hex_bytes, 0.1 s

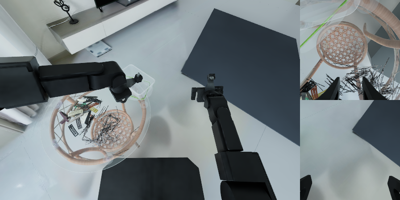R 296 526 384, 9 54 83, 99 -14 -2, 99. L -117 478 288, -1 100 1, 54 2 -84, 28. Base. Camera 582, 2 86 51, 100 -2 0

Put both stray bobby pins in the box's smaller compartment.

80080080080080080002175991B8178148028A2AC1800800800
